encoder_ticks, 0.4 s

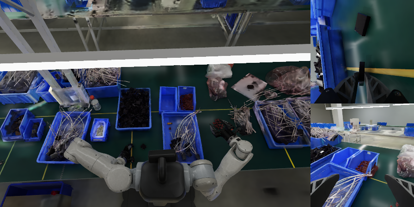R joints -97 -73 149 -119 -1 40 82, 359 -401 275, 88 37 -28, 39 -92 1, 82. L joints 170 32 -91 -127 -15 33 54, 302 224 33, 76 -28 -58, -55 19 -81, 9. Camera -157 36 1321, 56 -2 -83, -4 -100 -1
943,1216,3749,695,2042,2502,2984,82,3980,2411,1013,607,1879,2426,2663,9

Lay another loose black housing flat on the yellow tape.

943,1216,3749,695,2042,2502,2984,82,3991,2411,1005,612,1880,2425,2668,0
